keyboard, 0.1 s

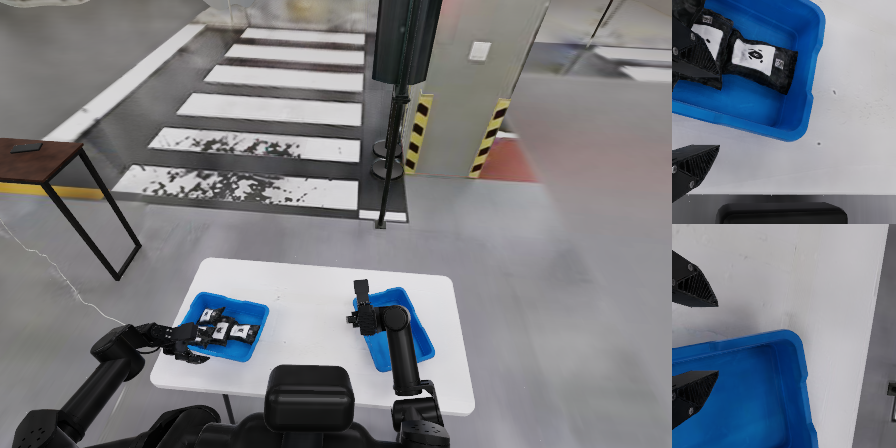R 119 1149 617, 0 88 47, 99 -6 10, 61. L -420 1156 499, 48 85 20, 7 19 -98, 64. Camera 1293, 2 72 69, 100 -3 0

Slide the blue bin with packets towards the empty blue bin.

R> a1 f1 w3 q1 l1 x4 L> a3 f1 k1 e1 j1 x4
